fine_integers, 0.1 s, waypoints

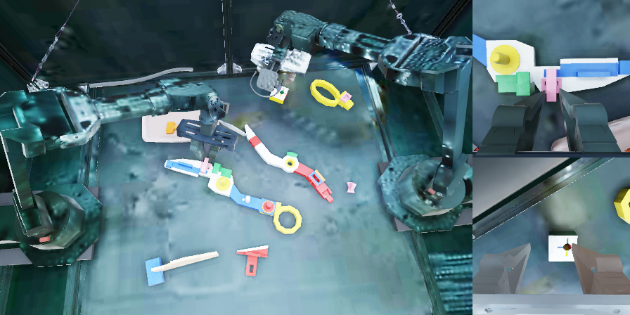R 364 -134 59, 0 -2 -100, -48 -88 1, 55. L 137 87 44, -31 11 -94, 38 93 -1, 19. Camera -168 27 795, 37 -3 -93, -9 -100 -1
36367,-13359,5928,30274,-7773,34,5465,13699,8658,4374,-5449,-27560,-761,1917

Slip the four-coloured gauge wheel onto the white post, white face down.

34412,-14032,5246,30454,-7637,85,5502,13758,8703,4326,-5294,-27582,-746,1854
